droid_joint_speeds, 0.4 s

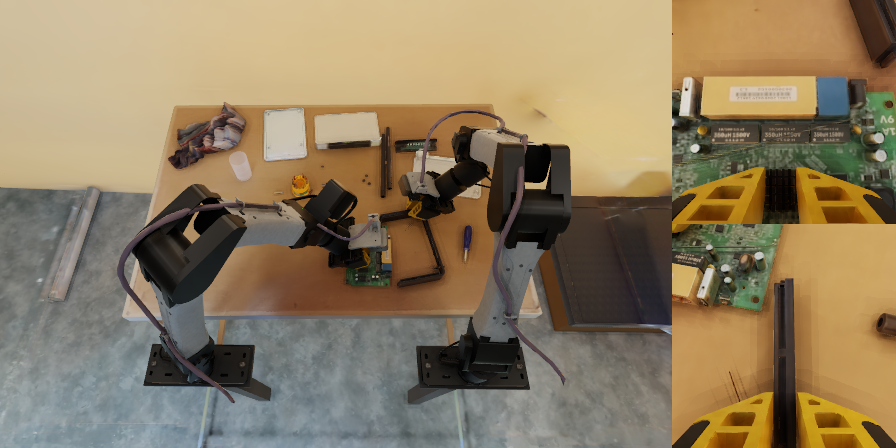R joints -2 123 81 -60 -39 -108, 347 -178 29, -14 64 -76, 98 20 -1, 11. L joints -44 109 54 -7 28 39, 236 -65 19, -2 -63 -78, -100 1 1, 14. Camera -116 -21 846, 46 2 -89, 1 -100 -2

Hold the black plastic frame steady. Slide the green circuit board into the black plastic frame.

[0.00, 0.01, 0.01, 0.00, 0.01, -0.01, 1.00, -0.11, -0.04, -0.09, 0.20, -0.19, -0.37, 1.00]
